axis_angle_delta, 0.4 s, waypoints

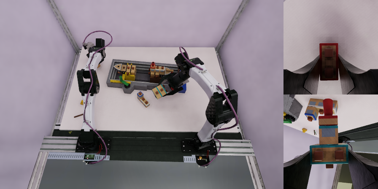R 281 -92 169, -3 51 -86, -81 -51 -27, 63. L 596 391 32, 42 59 -69, 77 -63 -8, 31. Camera -168 6 935, 48 2 -88, 2 -100 -2

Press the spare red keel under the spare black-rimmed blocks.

right position: -1.2 0.2 0.4; rotation: 0.33 0.94 0.11 4.7; gripper: 2.2
left position: -1.9 -4.0 7.0; rotation: 0.08 -0.57 -0.82 11.2; gripper: 0.0
